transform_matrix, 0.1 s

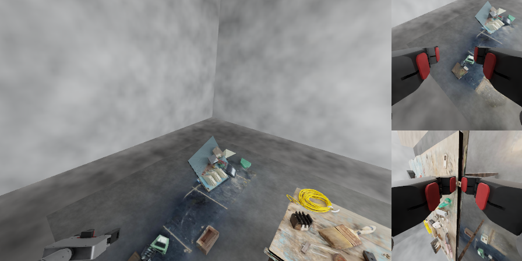R 144 -905 0, 50 -47 -72, -53 49 -69, 21. L 702 437 -8, 74 4 -67, 2 -100 -3, 106. Base. Camera 121 1 824, 92 -2 -40, 0 -100 3
right matrix: -0.685 -0.526 0.504 0.144 -0.728 0.495 -0.474 -0.905 0.000 -0.692 -0.722 0.000; gripper: 0.021
left matrix: 0.674 0.024 0.738 0.702 -0.008 -0.999 0.039 0.437 0.739 -0.032 -0.673 -0.008; gripper: 0.106
base: 0.000 0.000 0.000

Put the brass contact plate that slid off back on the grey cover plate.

right matrix: -0.686 -0.523 0.505 0.142 -0.727 0.493 -0.478 -0.904 0.001 -0.695 -0.719 0.001; gripper: 0.001
left matrix: 0.674 0.023 0.739 0.702 -0.009 -0.999 0.039 0.437 0.739 -0.032 -0.673 -0.008
base: 0.000 0.000 -0.003
